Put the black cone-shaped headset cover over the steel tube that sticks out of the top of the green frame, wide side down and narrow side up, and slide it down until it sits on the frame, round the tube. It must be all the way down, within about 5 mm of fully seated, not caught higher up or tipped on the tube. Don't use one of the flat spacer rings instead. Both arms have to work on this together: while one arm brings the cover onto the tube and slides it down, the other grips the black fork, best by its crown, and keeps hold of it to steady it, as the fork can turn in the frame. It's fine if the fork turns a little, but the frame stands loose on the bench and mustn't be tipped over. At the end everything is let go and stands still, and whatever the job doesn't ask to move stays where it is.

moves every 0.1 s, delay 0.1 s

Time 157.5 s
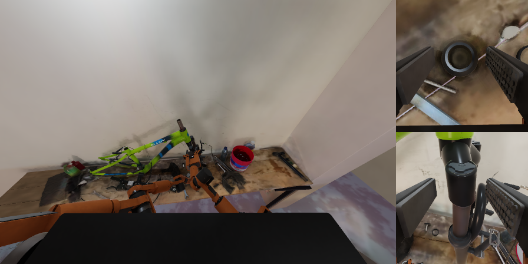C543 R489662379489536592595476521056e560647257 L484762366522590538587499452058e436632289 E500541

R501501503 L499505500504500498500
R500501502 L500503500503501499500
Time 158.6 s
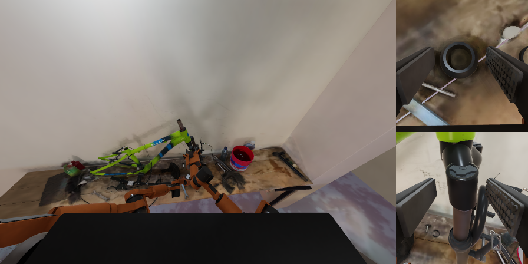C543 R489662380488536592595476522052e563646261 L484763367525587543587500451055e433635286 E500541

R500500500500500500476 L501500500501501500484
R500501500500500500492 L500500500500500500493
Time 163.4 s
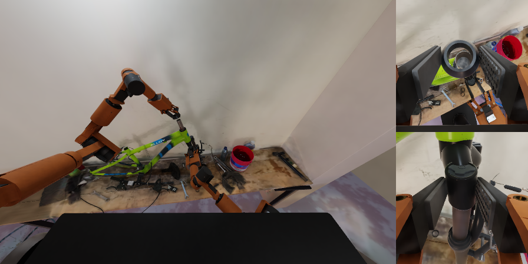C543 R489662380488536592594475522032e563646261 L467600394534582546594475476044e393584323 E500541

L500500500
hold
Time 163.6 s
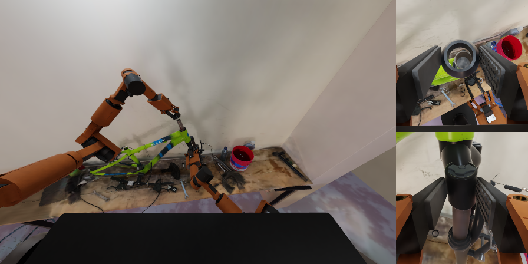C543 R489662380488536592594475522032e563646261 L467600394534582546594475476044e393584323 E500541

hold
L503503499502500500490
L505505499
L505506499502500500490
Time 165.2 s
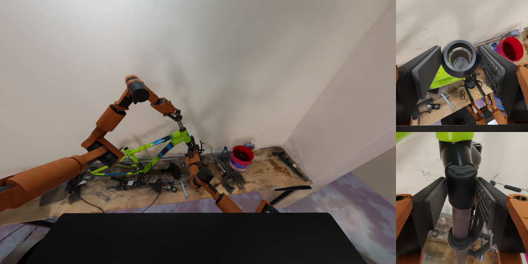C543 R489662380488536592594475522032e563646261 L469604394534581548594476475044e395589322 E500541

L501504500e506509498
L501505500e507510498
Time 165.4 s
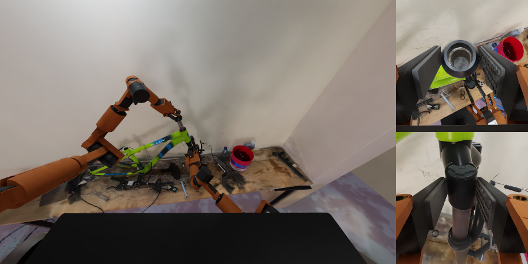C543 R489662380488536592594475522032e563646261 L469605394534581548594476475044e396590321 E500541

L502505499
L502504500
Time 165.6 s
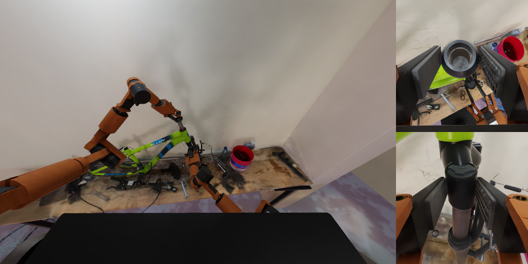C543 R489662380488536592594475522032e563646261 L470606394534581548594476475044e397592321 E500541

L501504500
L501503500
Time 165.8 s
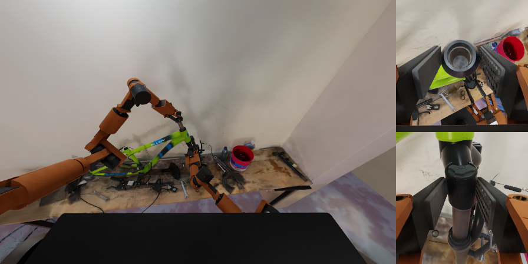C543 R489662380488536592594475522032e563646261 L470607394534581548594476475044e397593321 E500541

hold
hold
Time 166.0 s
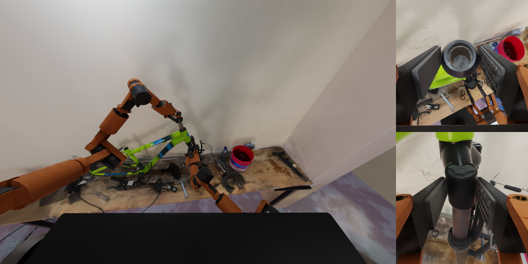C543 R489662380488536592594475522032e563646261 L470607394534581548594476475044e397593321 E500541

hold
L501505500
L503511500
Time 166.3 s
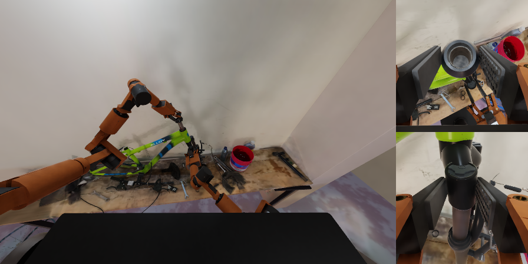C543 R489662380488536592594475522032e563646261 L470607394534581548594476475044e397593321 E500541

L504517500
L505521499
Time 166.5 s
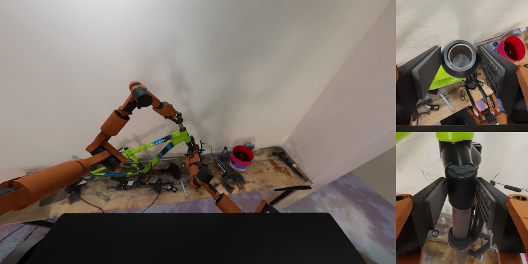C543 R489662380488536592594475522032e563646261 L470610395534581548594476475044e397595320 E500541

L506522499
L506522500
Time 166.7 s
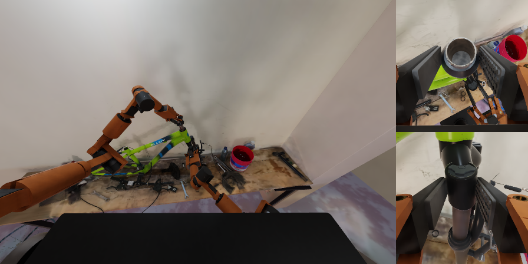C543 R489662380488536592594475522032e563646261 L472614394534581548594476475044e398598319 E500541

L505520500
L504517499
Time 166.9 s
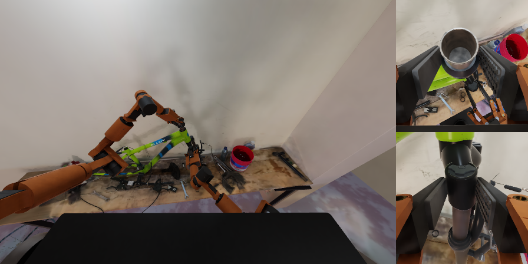C543 R489662380488536592594475522032e563646261 L473618394534581548594476475044e398600318 E500541

L503513499
L503510500
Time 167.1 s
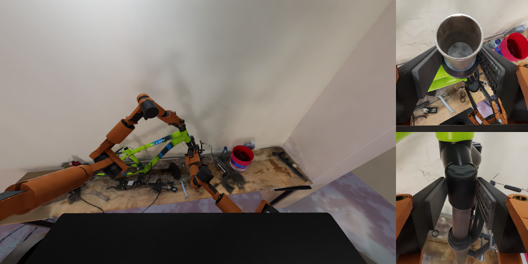C543 R489662380488536592594475522032e563646261 L474621394534581548594476475044e398602317 E500541

L502507500
L501506500
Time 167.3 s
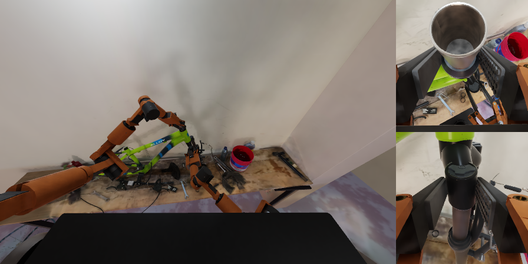C543 R489662380488536592594475522032e563646261 L474623394534581548594476475044e398603316 E500541

L501504500
L501503500
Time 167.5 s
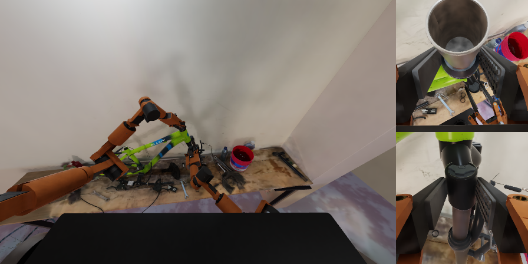C543 R489662380488536592594475522032e563646261 L474624394534581548594476475044e398604316 E500541

hold
hold
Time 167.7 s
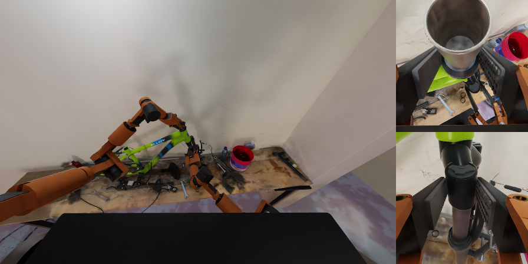C543 R489662380488536592594475522032e563646261 L475625394534581548594476475044e398604316 E500541

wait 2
L500502500
L501503500
L501504500
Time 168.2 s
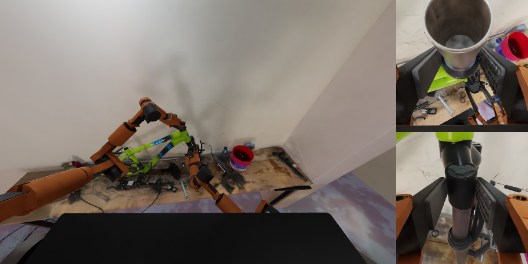C543 R489662380488536592594475522032e563646261 L475625394534581548594476475044e398605316 E500541

L501504500
L501502500
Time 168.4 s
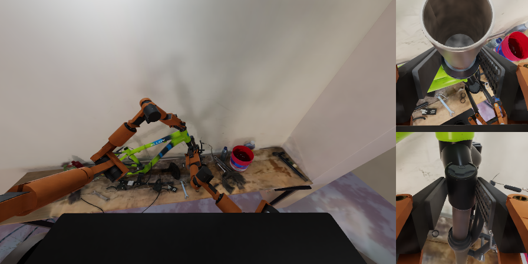C543 R489662380488536592594475522032e563646262 L475625394534581549594476475044e398605316 E500541

L500500500
hold
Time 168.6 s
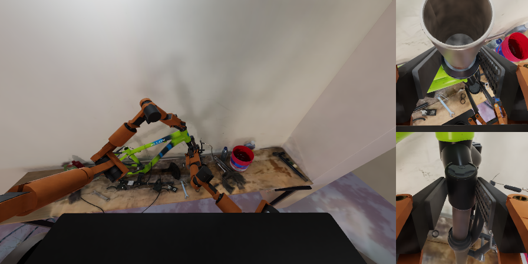C543 R489662380488536593595475521032e563646262 L475625395534580549594476475044e398605316 E500541

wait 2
L500501500500500500521
L500500500500500500521
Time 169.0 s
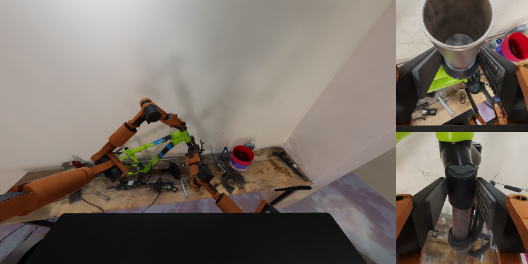C543 R489662380488536593595475521032e563646262 L475625395534580549594476475045e399605316 E500541

L500500500500500500518
L500500500500500500505
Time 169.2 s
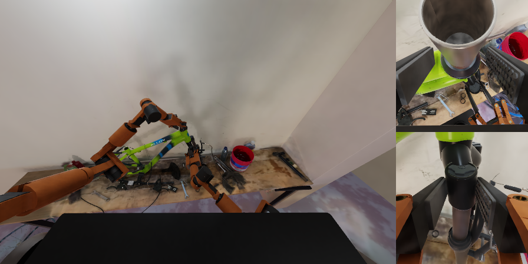C543 R489662380488536593595475521032e563646262 L475626395534580549594476475061e399605316 E500541

L499497497
L497493496
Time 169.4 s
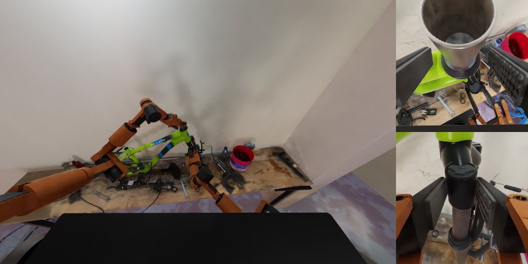C543 R489662380488536593595475521032e563646262 L475626394534581549594476475063e398605316 E500541

L494485492
L492480488
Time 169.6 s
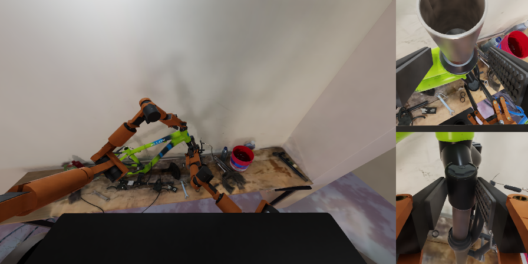C543 R489662380488536593595475521032e563646262 L475624393534581548594476475063e398604316 E500541

L489474485
L487470483
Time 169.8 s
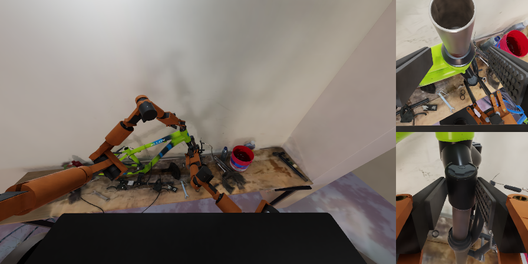C543 R489662380488536593594475521032e563646262 L473620390534581548594476475063e397603316 E500541

L488472484
L490476486
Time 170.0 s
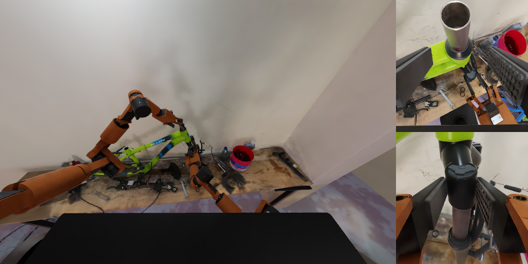C543 R489662380488536593594475521032e563646262 L470613386534581548594476475063e396600317 E500541

L493483490
L495488493
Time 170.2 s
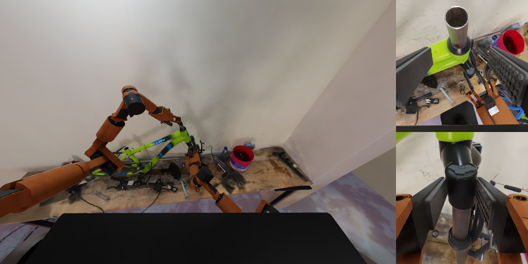C543 R489662380488536593594475521032e563646262 L469609383534581548594476475063e395598318 E500541

L497494497
L499498499
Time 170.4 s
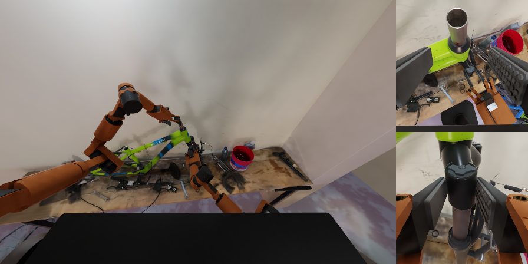C543 R489662380488536593594475521032e563646262 L468607382534581548594476475063e394597319 E500541

hold
hold
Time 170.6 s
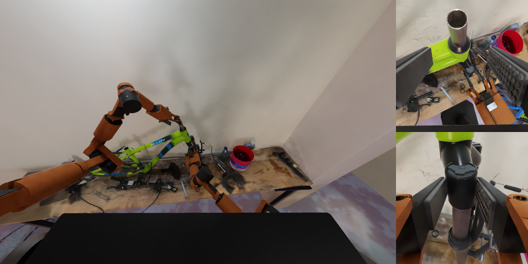C543 R489662380488536593594475521032e563646262 L468606382534581548594476475063e394597319 E500541

R500500500500500500524
R500500500500500501524
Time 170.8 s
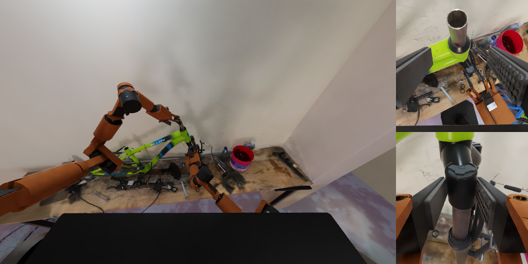C543 R489662380488536593594475521034e563646262 L468606382534581548594476475063e394597319 E500541

R500501500500500500520
R501500499500500500505e506500508
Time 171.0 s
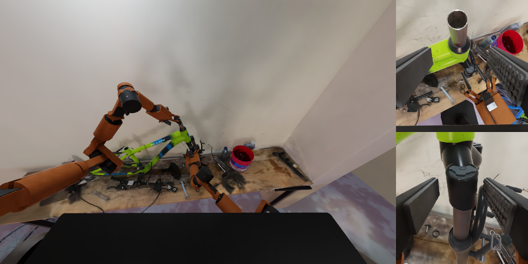C543 R489662380488536592595476522052e563646262 L468606382534581548594476475063e394597319 E500541

Re508499510
hold
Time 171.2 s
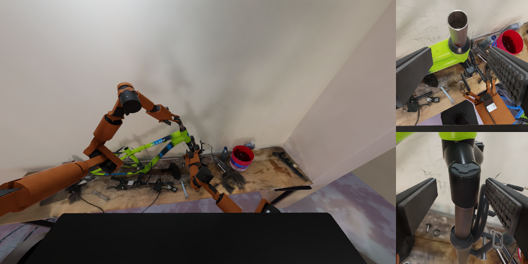C543 R489662379488536592595476522054e564646263 L467606382534581548594476475063e394597319 E500541

R501499496
R501497491
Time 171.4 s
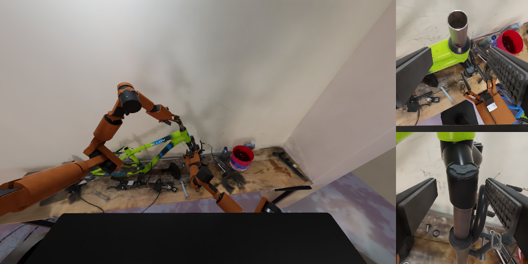C543 R489662379488536592595476522054e565646264 L467606382534581548594476475063e394597319 E500541

R503494482
R504491475e509506493
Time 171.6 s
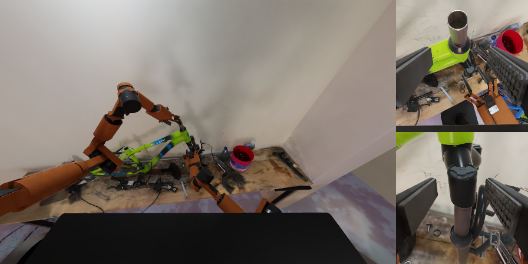C543 R489660377488536592595477522054e565647263 L467606382534581548594476475063e394597319 E500541

R504491472e510506493
R504491472
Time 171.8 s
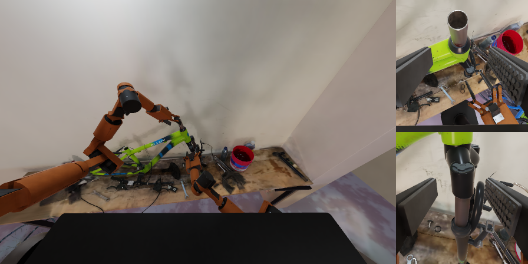C543 R490658371488536592595476522054e567648260 L467606382534581548594476475063e394597319 E500541

R503493478
R502495484
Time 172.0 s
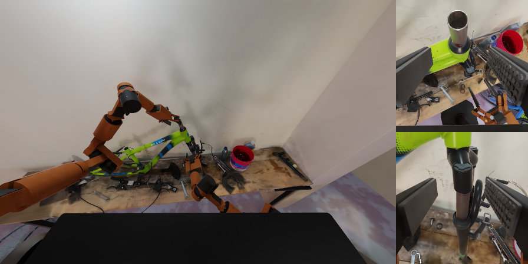C543 R491656366488536592595477522054e568649258 L467606382534581548594476475063e394597319 E500541

R502498492
R501500497
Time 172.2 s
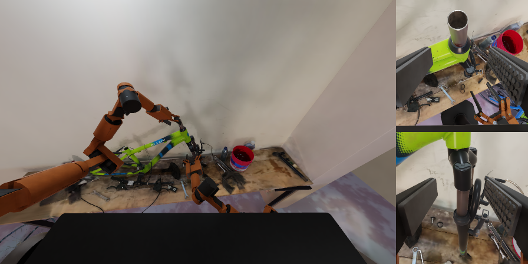C543 R491655363487536592595477522054e568650257 L467606382534581548594476475063e394597319 E500541

R500501500
Re502500505
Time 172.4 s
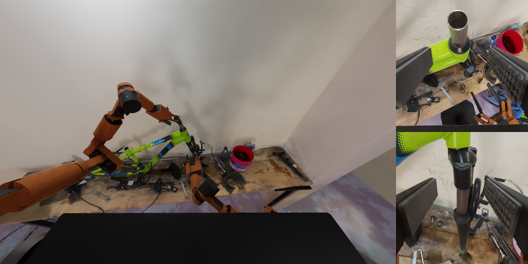C543 R491655363488536592595477522054e569650256 L467606382534581548594476475063e394597319 E500541

Re502500504
hold
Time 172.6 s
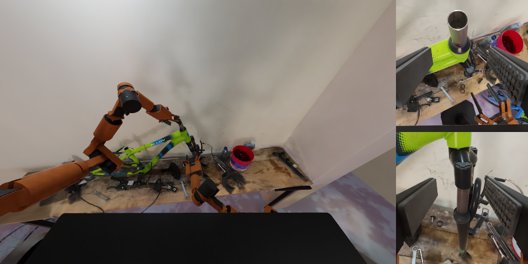C543 R491655362488536592595476522054e569650257 L467606382534581548594476475063e394597319 E500541

hold
hold
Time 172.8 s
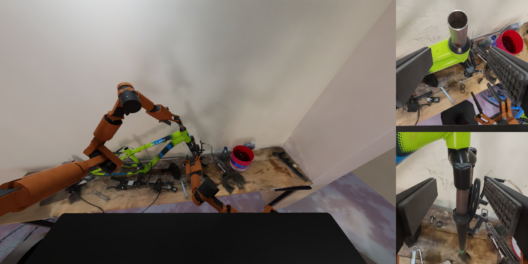C543 R491655363488536592595476522054e569650257 L467606382534581548594476475063e394597319 E500541

hold
hold
